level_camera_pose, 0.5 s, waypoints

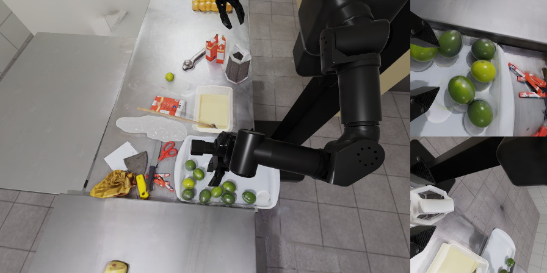R 143 581 875, 41 64 -65, -85 1 -53, 61. L 17 779 191, -28 92 -27, -6 27 96, 60. Camera 857, -1 90 44, 100 1 0
R536645469541564435415501447061 L504695298472592473494527596060

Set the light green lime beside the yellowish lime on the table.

L510695290476591466489533594061
